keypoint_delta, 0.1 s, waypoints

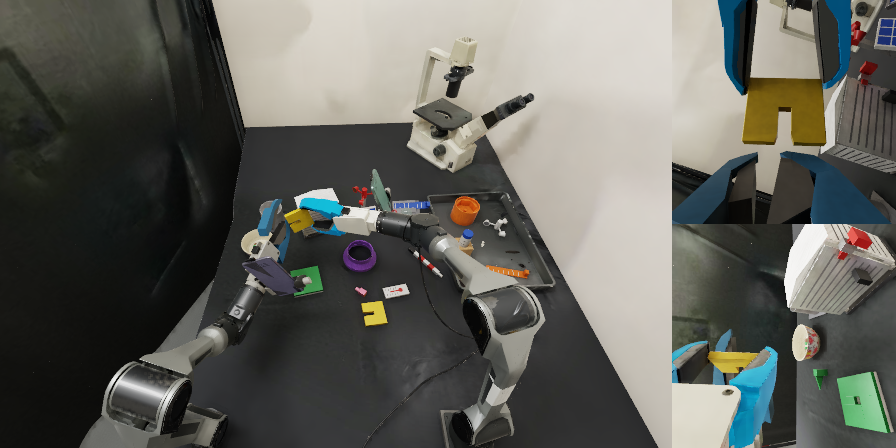R -79 628 580, -85 27 45, 28 96 -3, 68. L -134 644 552, 38 -11 92, 30 95 -1, 63. Camera 858, -1 75 66, 100 1 0

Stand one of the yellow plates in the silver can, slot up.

R501500501501510498495490499 L499500500499492500504508500
